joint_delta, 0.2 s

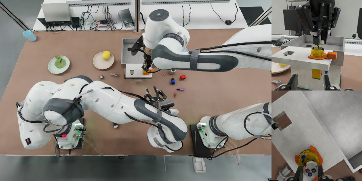R joints 24 3 31 -111 -3 116 -1, 339 -55 308, 1 1 -100, 85 -53 1, 25. L joints -64 47 -45 -91 92 60 -136, 205 -72 270, 95 27 -17, 28 -96 0, 42. Camera -54 20 937, 35 1 -94, -1 -100 -1

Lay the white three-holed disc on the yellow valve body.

R502501503503505500483475 L500500500500500500500499
